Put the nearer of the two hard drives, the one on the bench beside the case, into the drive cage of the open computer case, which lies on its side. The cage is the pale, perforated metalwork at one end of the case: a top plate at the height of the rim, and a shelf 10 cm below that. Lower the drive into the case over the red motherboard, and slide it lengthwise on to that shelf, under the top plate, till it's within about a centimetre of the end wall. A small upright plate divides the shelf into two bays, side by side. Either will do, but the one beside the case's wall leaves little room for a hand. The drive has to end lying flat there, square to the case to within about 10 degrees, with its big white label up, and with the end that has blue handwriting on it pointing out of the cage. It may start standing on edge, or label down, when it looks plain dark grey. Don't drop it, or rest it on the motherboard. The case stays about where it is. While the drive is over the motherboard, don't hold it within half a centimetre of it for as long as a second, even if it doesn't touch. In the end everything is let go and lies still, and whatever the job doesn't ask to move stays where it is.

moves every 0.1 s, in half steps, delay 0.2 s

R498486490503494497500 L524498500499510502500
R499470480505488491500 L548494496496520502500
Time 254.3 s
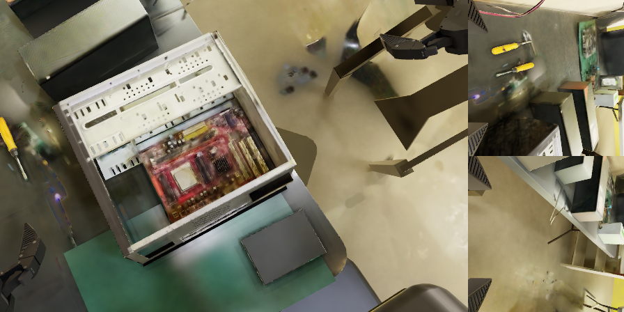C574 R570693378437559550561498580107e616679265 L400694278479556580597500525108e470690179

R499458473508482488500 L565494495493526505500
R501456472509482487500 L571494495493528505500e475488447
R501468477506486490500 L558496497495524503500e475488455
R498468477506486490500 L552498492496520505500
R498462475508484488500 L568496495497526503500
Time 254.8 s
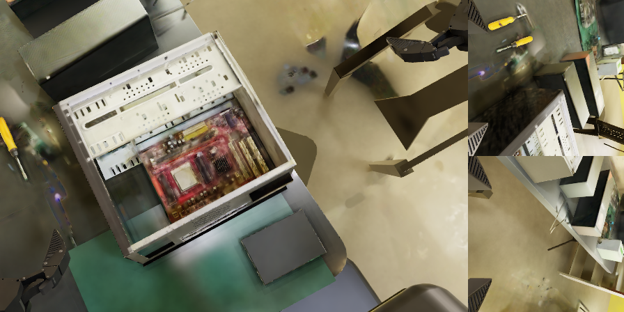C574 R569684372436562545549489586107e622676266 L414692277494559581600503505108e467689172

R500462476508484488500 L563496494497524503500
R500466476506486490500 L562496493497522503500
R498464475506484490500 L572496493497524503500
R500462476506484490500 L569496493497524503500
R501462477508484488500 L570498492499524502500e494488471
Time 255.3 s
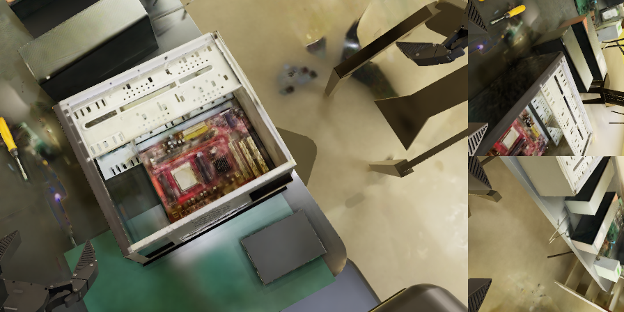C574 R568676366436566540536480591107e628672267 L430691276509560579599505486108e465687165

R500462476508484488500 L572498490500524503500
R498462475506484490500 L570498489499524504500
R498462475506484490500 L574500487499526502500
R500462476508484488500e534464506 L574500487499524502500
R500462476508486488500e537460506 L573502486499524502500
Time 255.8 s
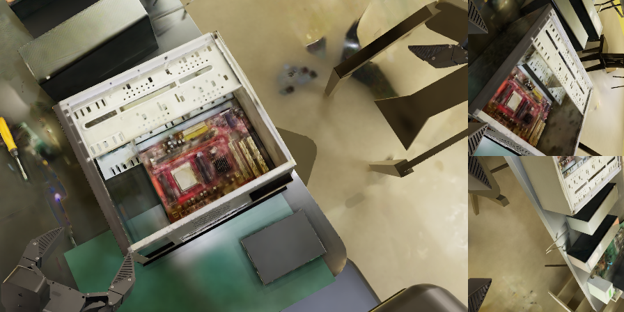C574 R568666360437569534520472594107e634666270 L448690274524561575593507464108e464685159

R501464477508486488500 L574502485502524501500
R498466475506484490500 L574506485500524500500
R497464476506484490500 L574506485500524500500
R490468478504482493500e528456511 L571508485499522502500
R486470480501482496500e529452512 L574512482499522502500
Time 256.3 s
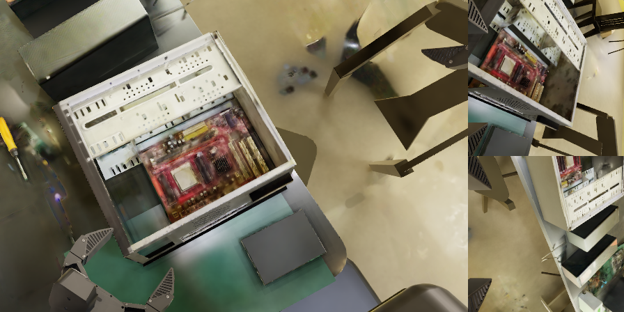C574 R567657354439573530504465594107e640658272 L466690270539561569583508445108e465683155

R492474482500484494500 L574512482500524500500
R484476481498482496500 L570518484500522500500
R477476483497480497500 L568524482497518500500
R476478485494482498500e513454525 L568528482497518500500
R476478485494482498500e516448522 L566532488497518500500e508500497
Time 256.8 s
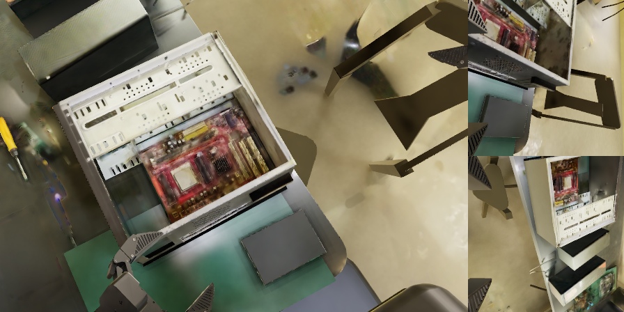C574 R563650348438576520487465593107e644648277 L485693266551562560571508430108e465682152

R479480485494480498500 L560542491496516499500e509504502
R479482485496482499500 L562540493496516499500
R479480485496482499500 L552546500496514499500
R476478482494480498500e504450522 L550552506496514499500
R476478485493480499500e504444522 L546556508494512500500
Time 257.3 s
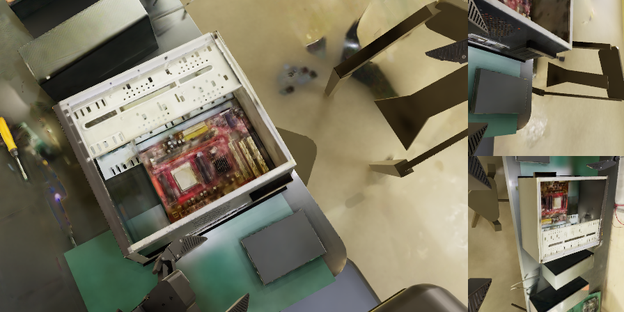C574 R556644343436577503469470590107e646637283 L502704264560563549559506420108e465682152

R479482487494482498500 L545556509494512500500
R481486489494484498500 L539552513494512500500
R482486487496486499500 L532546512494510500500
R487488491497490500500 L525536511497506500500
R493494496 L513520506
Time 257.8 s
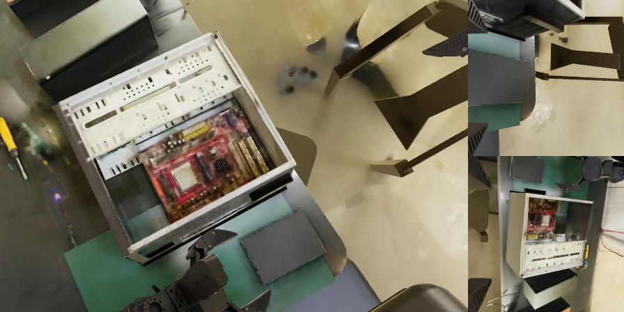C574 R551639338438577489454476585107e646627288 L512717266564566539551502414108e465684158

R494496498498496499500 L510516506499504502500
R492494493498494499500e500474506 L512518508
R493494496498494499500 L513518506498504499500
R495496496 L510516504
R497498497498496499500 L506514505
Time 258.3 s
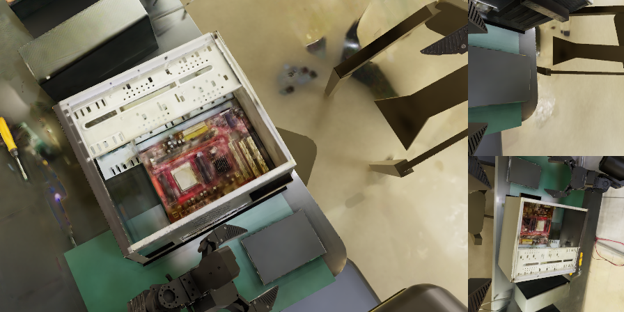C574 R549637337439577484449477583107e645622290 L515722268565566537548501412108e465686161

R495498496 L507512504499502502500
R495498496497496500500 L507512504
R495498496 L507510504500502500500
L505510504
L502506504
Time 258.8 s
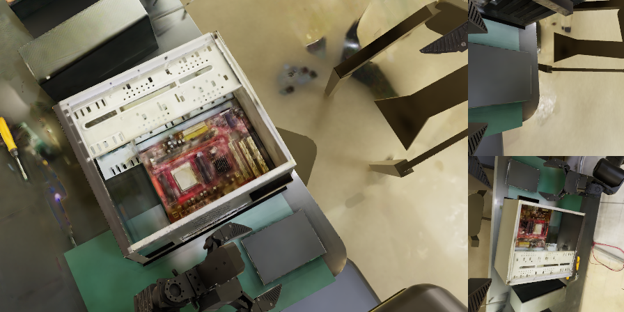C574 R548636336439577482447478582107e645619291 L517725268566567535547500412108e466686163

hold
hold
hold
L521518513498502499500
L534532522
L528526516
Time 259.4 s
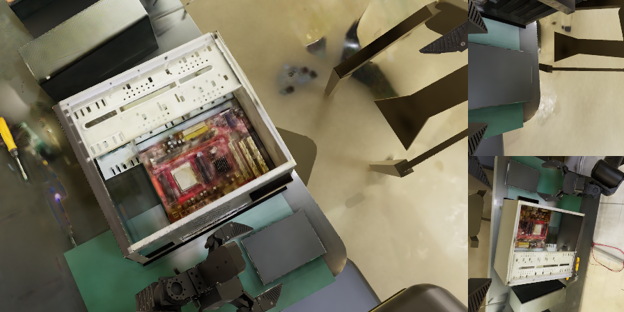C574 R547636336439577481447478582107e645619291 L519727270566567534546500411108e467687164

L521524513
L521524513
L521522510
L516518509
L510512506
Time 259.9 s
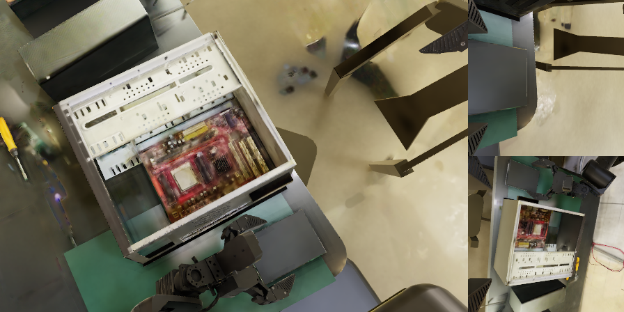C574 R547636336439577481447478582107e645619291 L525733273567566534546499411108e470689169

L509510505
L509510505
L509510505
L509510505
L509510505
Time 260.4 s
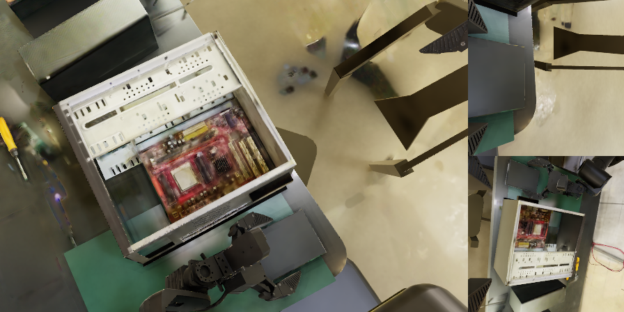C574 R547636336439577481447478582107e645619291 L528736275567567534546499411108e471690171

L505508504e489500506
L502504501499500502460e488498505
L496504499499500502460
L500500500500500500460
L498502499500500500460
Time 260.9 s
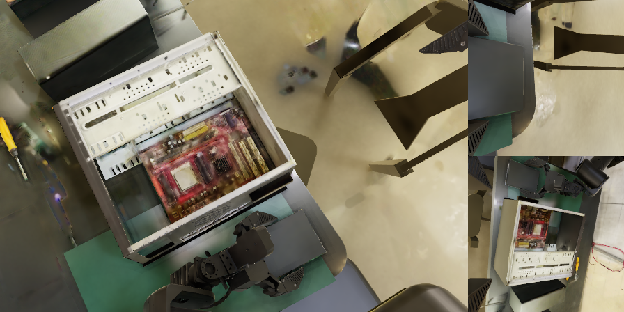C574 R547636336439577481447478582107e645619291 L529737276566567534546499411102e471690172

L498502499500500500460
L498502499500500500460
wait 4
R490510484493504505500 L502476494
R481522467487512510500 L505452488
R475534452480516514500 L515430495508502499490
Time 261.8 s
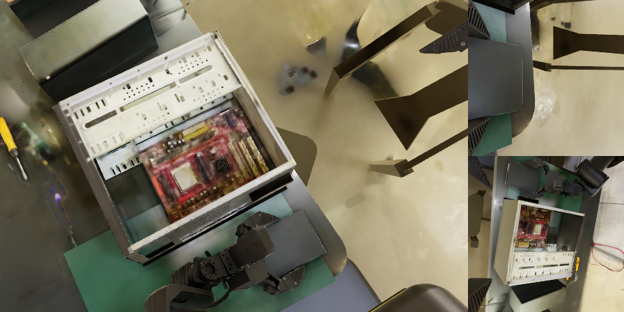C574 R547636336439577481448478582107e645620291 L529737276566567534546499411099e471690172

R470536445476518516500 L521422500517502499490
R482526463484512510500 L517446499513502498490
R482524463487512510500 L520454504521502497490
R474532454480518514500 L523448510533504499490
R483526462484512510500 L520458504524504497490
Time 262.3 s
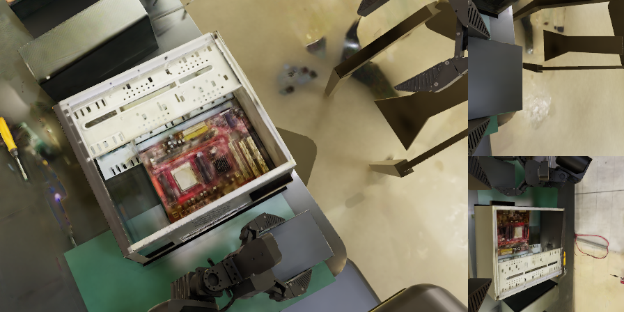C574 R541643326428566479462487591107e646632285 L531725274566565539546506411099e470689168

R479524466482510508500 L513454509525506495490
R467530458475514510500 L511440515534510498490
R458534453468510509500 L507430517537512497490
R453530457465506507500 L504424517538514496490
R453528462464504506500 L494424519539514497490
